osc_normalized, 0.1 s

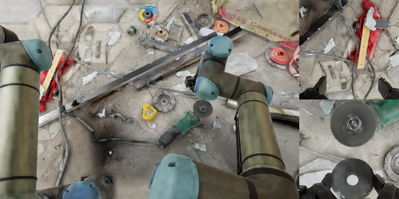R 444 -239 118, -1 -1 -100, -17 99 -1, 75. L 500 405 327, 34 -7 -94, 21 98 0, 88. Camera 82 -3 974, 33 -2 -94, -2 -100 1

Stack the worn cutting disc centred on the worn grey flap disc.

[-0.037, 0.162, -0.008, 0.000, 0.000, 0.000, 0.21, 0.000, 0.000, 0.000, 0.000, 0.000, 0.000, -0.99]
